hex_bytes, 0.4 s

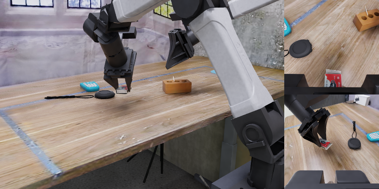R 90 200 960, -83 46 -30, -29 9 95, 0. L -60 251 866, 18 73 66, 98 -5 -21, 34. Camera 321, 0 30 95, 100 0 0

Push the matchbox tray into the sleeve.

7C27409F698F88E6FDFFF844A3473A5C37F8A4C9D5
